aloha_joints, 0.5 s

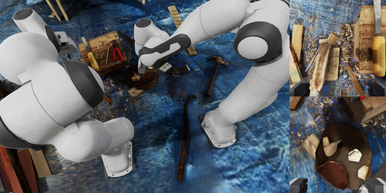R joints 13 13 28 -128 -5 138 20, 406 44 183, -5 2 -100, 93 -35 -6, 76. L joints 10 -9 10 -136 1 131 53, 460 468 297, 6 1 -100, 18 -98 0, 75. Camera -132 171 970, 39 -9 -92, -25 -97 0
[0.168, -0.157, 0.168, -2.382, 0.018, 2.283, 0.925, 0.96, 0.223, 0.235, 0.488, -2.234, -0.092, 2.409, 0.344, 0.98]

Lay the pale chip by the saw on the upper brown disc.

[0.168, -0.157, 0.168, -2.382, 0.018, 2.283, 0.925, 1.00, 0.224, 0.243, 0.488, -2.228, -0.093, 2.415, 0.344, 1.00]
